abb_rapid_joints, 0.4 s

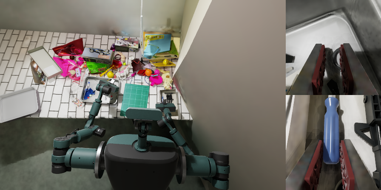R joints 150 -106 52 79 -27 -67 -143, 460 -166 21, 64 6 -77, 10 -100 0, 13. L joints -154 -102 104 -82 2 73 9, 589 275 30, 45 -21 -87, -42 -91 0, 11. Camera 46 1 1324, 34 1 -94, 6 -100 1
T_ROB_R: MoveAbsJ [149.6,-106.2,51.8,78.6,-27.1,-66.8,-142.6], vmax, fine, tool0;
T_ROB_R: g_MoveTo 13.1;
T_ROB_L: MoveAbsJ [-154.5,-102.2,103.9,-81.9,2.1,73.3,9.5], vmax, fine, tool0;
T_ROB_L: g_MoveTo 11.4;

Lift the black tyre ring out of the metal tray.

T_ROB_R: g_MoveTo 0.0;
T_ROB_L: MoveAbsJ [-154.4,-102.1,103.8,-80.6,2.0,72.1,9.5], vmax, fine, tool0;
T_ROB_L: g_MoveTo 10.6;
